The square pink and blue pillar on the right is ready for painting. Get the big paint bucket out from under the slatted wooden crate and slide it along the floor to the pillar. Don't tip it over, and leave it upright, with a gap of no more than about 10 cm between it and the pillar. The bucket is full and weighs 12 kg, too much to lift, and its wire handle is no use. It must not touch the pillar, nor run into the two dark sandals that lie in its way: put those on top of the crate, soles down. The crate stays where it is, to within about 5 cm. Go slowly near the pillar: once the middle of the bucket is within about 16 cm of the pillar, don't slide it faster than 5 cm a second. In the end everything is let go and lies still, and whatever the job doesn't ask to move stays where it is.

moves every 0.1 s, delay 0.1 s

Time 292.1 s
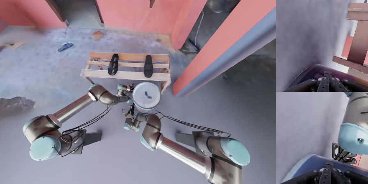C568 R485780319522531593485407534000 L509783359589545492546414524000

R518501498 L524493483
R520501497 L524493482
R520501497 L525492482
R522501496 L527492481
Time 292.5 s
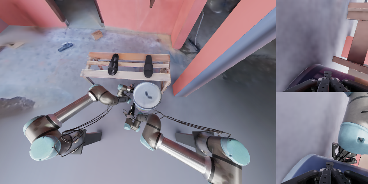C568 R486780319522531593485407534000 L510783358589545492546415525000

R522501497 L525492481
R500500500500500500500 L500500500500500500500
L500500500
R494500501 L500500502
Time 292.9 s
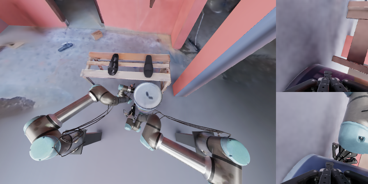C568 R488780318521531593485407534000 L512783358589545492546415525000

R489500502 L500500503
R484500503 L500500503
R480500504 L500501502
R484500503
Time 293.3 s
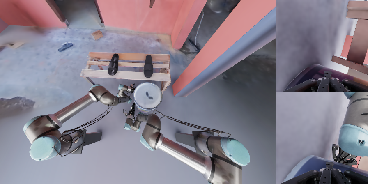C568 R486780318522531593485407534000 L512783358589545492546414524000

R490500502
R494500501
R497500500
hold
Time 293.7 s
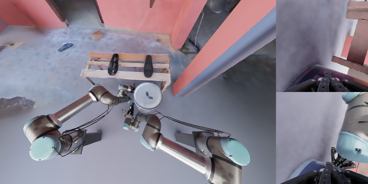C568 R483780319522531593485407534000 L512783358589545492546414524000

hold
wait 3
R502497495500497500500
R504494491500495501500
R506491486500492501500
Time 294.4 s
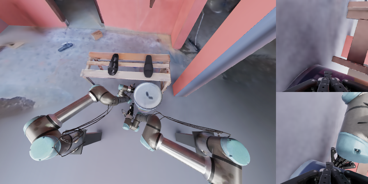C568 R483780319521531593484407534000 L512783358589545492546414525000

R505491488500493501500
R505474479497489499500
R506459471494486497500
R506443464490484494500
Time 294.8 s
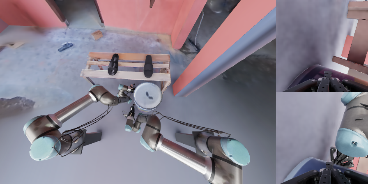C568 R485777315515531594482408534000 L512783358589545492546415525000

R506431459487483491500
R507427461484484488500
R508426463481485486500
R507434473478489485500
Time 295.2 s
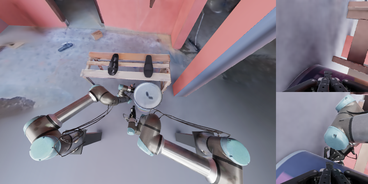C568 R486761305504542591469414541000 L512783358589545492546415525000

R506442481475492485500
R505449489473495485500
R505453494472497486500
R505455496471497487500
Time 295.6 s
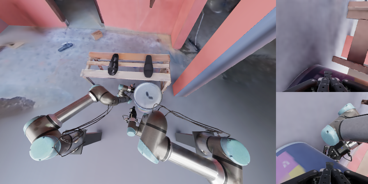C568 R487749301504557582456427553000 L512783358589545492546415525000

R505455497470497489500
R501454496469497491500
R498454495469497492500
R500453497468497494500
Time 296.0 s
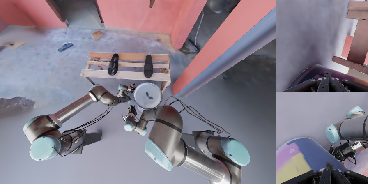C568 R487737300510577564448450569000 L512783358589545492546415525000

R502452499468498495500
R505457502472499496500
R507463504476500497500
R506473504484500498500
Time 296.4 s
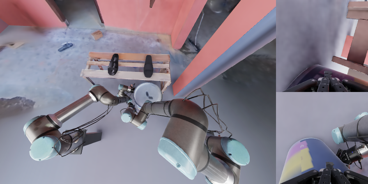C568 R488727300513590543445471578000 L512783358589545492546414525000

R505481505490500500500
R504487504495500500500
R503491504
R503494503
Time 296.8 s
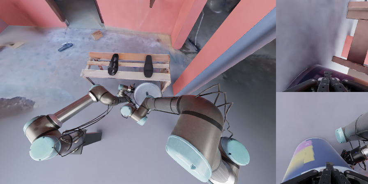C568 R489723301514593535444478580000 L512783358589545492546414525000

R503495503
R503496502
R503496502
R503497502
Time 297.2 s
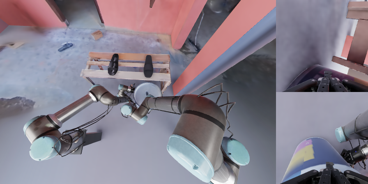C568 R489722301514593535444478580000 L512783358589545492546414525000

R503497503
R503497503
R503497503
R504497504
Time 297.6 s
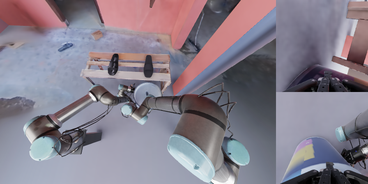C568 R490722301514593535444478580000 L512783358589545492546414525000

R504497504
R504497504
R504497504
R504497504
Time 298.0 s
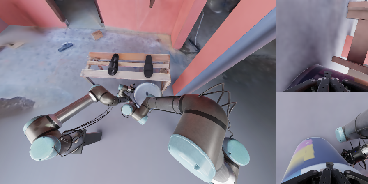C568 R490722301513593534444478580000 L512783358589545492546415525000

R504497504
R504497504
R504497504
R503497504
R503497504
R504498504 L500500499
R505499505 L501500498
R506500505 L502501496
R508501506 L503501495501500500500
R509500507 L504500496
R511499507 L504499497
R515495507 L504498496
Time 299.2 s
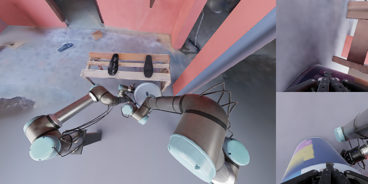C568 R490722301512593535444478580000 L512783358589545493546414524000

R518492506501500499500 L503497496501500500500
R522490505500498499500 L503496494501499500500
R524489503500497499500 L502495493501497500500
R523491500500496499500 L501496492500496500500
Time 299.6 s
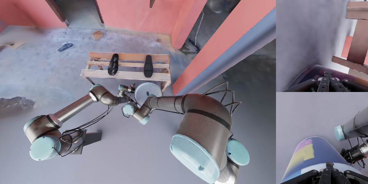C568 R492720301512593535443478579000 L512783357589546494546414524000

R521493497501495499500 L500496490500495500500
R519495495501495499500 L499497489500494500500
R517496493501494499500 L498498488500494499500
R516496493501494499500 L499498488500494499500
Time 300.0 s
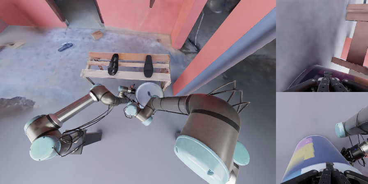C568 R496719300510593535440478577000 L512782356589546498545414526000

R516496492501494499500 L499499488500494499500
R515496492501494499500 L500500488500494499500
R515495491501493499500 L501500488500493500500
R514495492501493500500 L500500488500493500500
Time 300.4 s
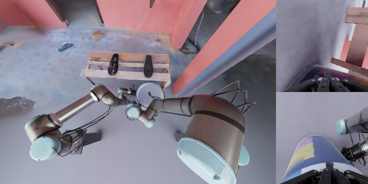C568 R499719297509593535436478573001 L511782354589545503543414528000

R514495491501493500500 L500500487499493500500
R513495491501493500500 L499499487499493500500
R513496492501493500500 L499499487499494500500
R513497493501493500500 L498499487500494500500
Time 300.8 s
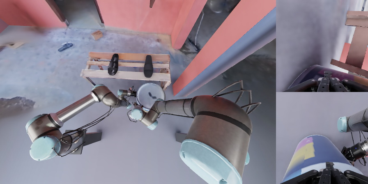C568 R503719294507593536431479569001 L511782351589546509541414531000

R513497494501493500500 L499499488500494500500
R513497494502494500500 L499499488500494499500
R513496495502494500500 L500499488500493499500
R513496495502494501500 L501499488500493499500
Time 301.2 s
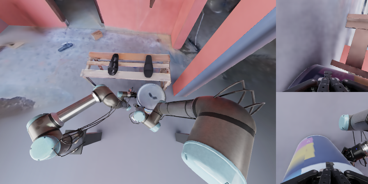C568 R506719290505593536426479564001 L510782349588546514539414533000

R514495494501493501500 L502500488500493500500
R514495494501493501500 L502500488500493500500
R514495495501493501500 L502500488500494500500
R514496496501493500500 L502499487500494500500
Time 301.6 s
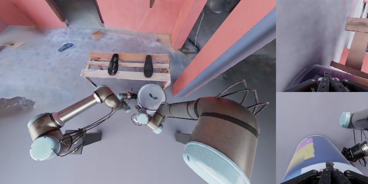C568 R508719288503593536423479560001 L510782347587546520537414536000

R514497496502494500500 L501499487500494500500
R514497497502494500500 L501498487500494500500
R514498497502494500500 L501498487500493499500
R515497498502494501500 L502498487500493499500
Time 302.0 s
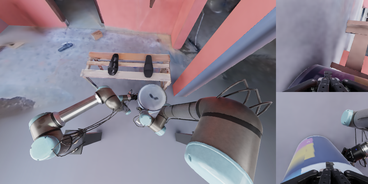C568 R512719285500593536419479555001 L510782344585546525535414538000

R515496498502494501500 L503499487500493499500
R515495498501494501500 L504499487500494499500
R516495498501493500500 L505499487500494499500
R516495497501493500500 L504499487500494500500
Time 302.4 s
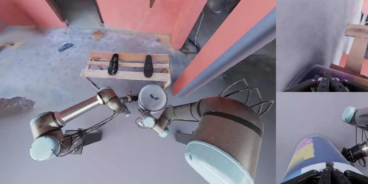C568 R515719283498593536417479551001 L510782342584546530532414540000

R516495497501493500500 L504499486500494500500
R516495497502493500500 L503499486500494500500
R515494498502494501500 L503499486500494500500
R514494499502494501500 L503498486500494499500
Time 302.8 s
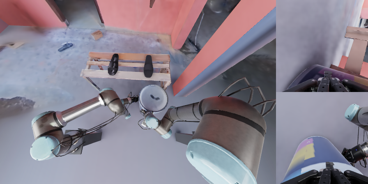C568 R519719281496593535413480545001 L510782339581546536530414542000

R514494499502494501500 L503498486500494499500
R514495500502494501500 L504498487500494499500
R513496500502494501500 L504499488500494499500
R510496502502495501500 L505499490500495499500
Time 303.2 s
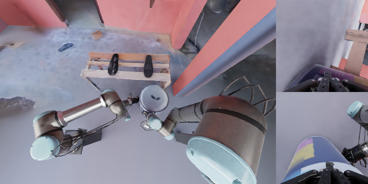C568 R523719279494593535411479540001 L511782337579546540528414543000

R509497503502495501500 L505500491500496499500
R510498503502495501500 L505500490500496500500
R509499503501496501500 L505500490500497500500
R510499503501496500500 L505499489499497500500
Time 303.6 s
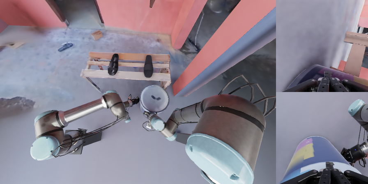C568 R525719278492593535409479535001 L511782336577545544525414544000

R510498503501497500500 L505499489499497500500
R510496504502497500500 L504498489
R510495505502497500500 L504498490500498499500
R510493507503496501500 L505498491500498499500
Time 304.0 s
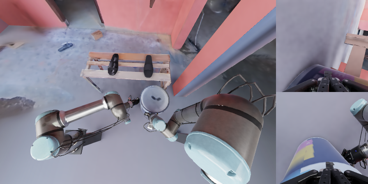C568 R526720276492594534408480534001 L511783334575546547524414546000

R511493509503496501500 L506498493
R512492512504496501500 L506497493500498499500
R513492513504496501500 L506497493
R512493512504497501500 L506497493
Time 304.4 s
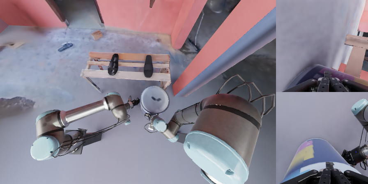C568 R527721275491594533408480532001 L511783333574546548523414546000

R512492513504496501500 L506497493500499499500
R511493512503497500500 L506497493
R509495509 L505498493500498499500
R508494510 L505498493
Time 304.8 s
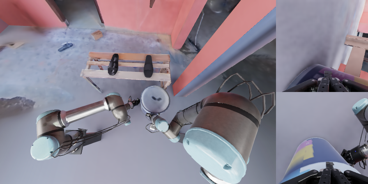C568 R529720275489594534407479529000 L511783333574546549523414546000

R508493510503498500500 L505498493
R508493510503499501500 L505497494
R507493509 L504498493500499499500
R506493509503499501500 L504498494
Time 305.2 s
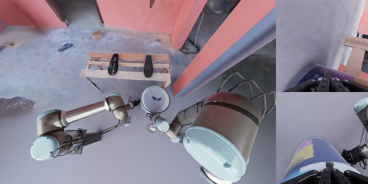C568 R530720275489594533406480528001 L512783332573546551522414547000

R506493511503499501500 L504497494
R506494511503499501500 L504497494
R504495510 L504498495500499499500
R504495508 L505499495
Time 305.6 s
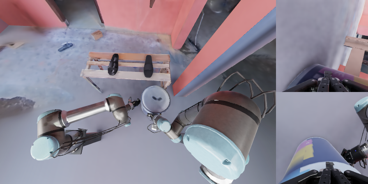C568 R531720275488594533406479526001 L512782332572546552521414547000

R502495508 L505500496
R502495507 L505500497
R501495507 L505500496
R501496507 L504500497
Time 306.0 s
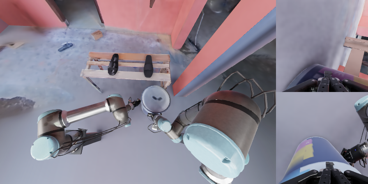C568 R532719275488593534406479526001 L512782331572545553520414547000

R501495507 L504499496
R500495507 L503499496
R500495507 L503498495
R500500500500500500500 L500500500500500500500
hold
R500500499 L500500501
R500499499 L499500502
R499499499 L498500502
R499498500 L497500502
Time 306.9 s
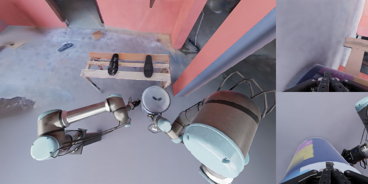C568 R532720274488594532406479526001 L512782331572545553520414547000

R499497501 L497500501
R499496501 L497500501
R499496501 L498500500
R499495501 L498500500
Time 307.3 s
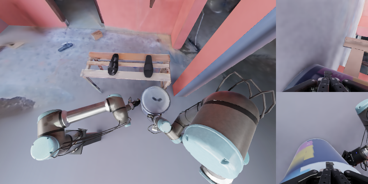C568 R532720273488594532405480526000 L512782332572545553520414547000

R499496501
R498496500
R498497499
R498497499
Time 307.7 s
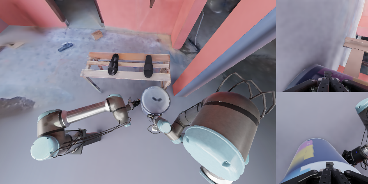C568 R532720273489594533406479526000 L511782331572545553520414547000

R499498499
R499498500
R499498500
R499498500
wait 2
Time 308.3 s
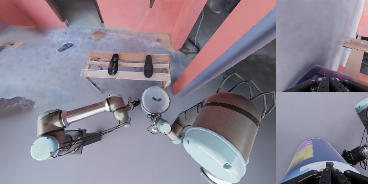C568 R531720273489594534406479526000 L511782332572545553520414547000

hold
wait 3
R495502497500503500500 L500501506500504500500
R490503495500507500500 L500501512500507500500
R488503494500508500500 L500501514500509500500
